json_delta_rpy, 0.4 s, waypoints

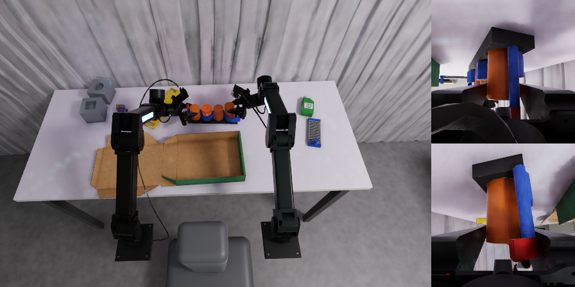R 565 -108 80, 15 82 -56, -97 24 9, 46. L 563 66 70, 33 -83 -45, 93 36 2, 46. Camera -159 -43 1004, 50 1 -87, -1 -100 -2

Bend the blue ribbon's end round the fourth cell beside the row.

{"right": {"position": {"x": -4.6, "y": 1.4, "z": -9.0}, "rotation": {"roll": 0.4, "pitch": -2.8, "yaw": 0.9}, "grip": 0.00}, "left": {"position": {"x": -1.5, "y": 6.6, "z": -12.3}, "rotation": {"roll": 1.9, "pitch": 1.5, "yaw": 1.5}, "grip": 0.00}}
